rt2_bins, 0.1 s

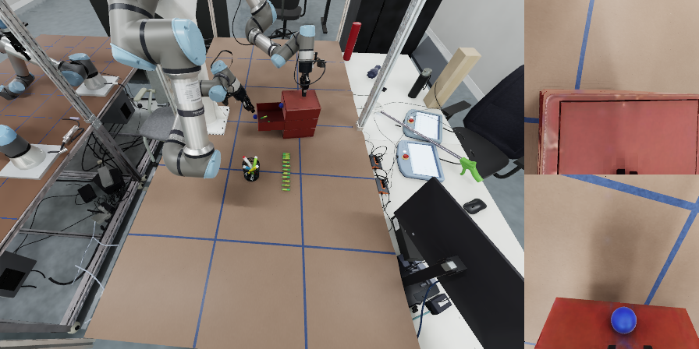R 306 -76 165, 50 12 -86, -25 97 -1, 28. L 596 -12 232, 6 -42 -90, 14 -89 43, 8. Camera 431 -1133 1009, -4 58 -82, 100 6 0

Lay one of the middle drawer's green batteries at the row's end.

0 135 131 134 126 140 135 180 128 128 128 128 128 128 233
